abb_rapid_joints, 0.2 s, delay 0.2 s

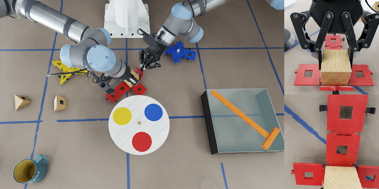R joints 33 -42 73 -69 134 120, 419 15 71, -28 31 -91, -74 -67 0, 53. L joints -16 -112 -92 -151 -77 -28, 379 65 66, 45 -54 -71, -77 -64 0, 0. Camera 846 8 819, -41 7 -91, 5 100 5
T_ROB_R: MoveAbsJ [33.3,-42.2,72.6,-68.5,134.0,119.7], vmax, fine, tool0;
T_ROB_R: g_MoveTo 53.0;
T_ROB_L: MoveAbsJ [-15.5,-112.0,-92.2,-150.6,-77.4,-27.9], vmax, fine, tool0;
T_ROB_L: g_MoveTo 0.2;

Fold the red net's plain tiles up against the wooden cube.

T_ROB_R: g_MoveTo 12.6;
T_ROB_L: MoveAbsJ [-16.6,-113.6,-92.0,-149.4,-78.4,-27.7], vmax, fine, tool0;
T_ROB_L: g_MoveTo 0.0;
